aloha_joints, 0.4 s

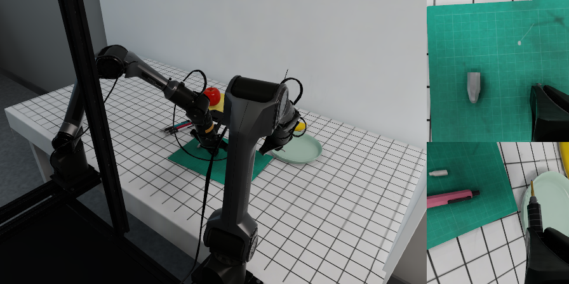R joints 11 99 -59 30 20 -93, 413 -168 97, 48 32 -82, 87 -26 42, 13. L joints -50 118 -77 28 42 -69, 342 17 23, 41 1 -91, 2 -100 0, 4. Camera -351 -530 668, 64 51 -56, 63 -78 1
[-0.867, 2.059, -1.335, 0.482, 0.741, -1.199, 0.04, 0.200, 1.734, -1.025, 0.531, 0.353, -1.615, 0.13]

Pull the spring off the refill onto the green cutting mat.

[-0.867, 2.063, -1.324, 0.490, 0.715, -1.205, 0.00, 0.200, 1.735, -1.025, 0.531, 0.353, -1.615, 0.00]
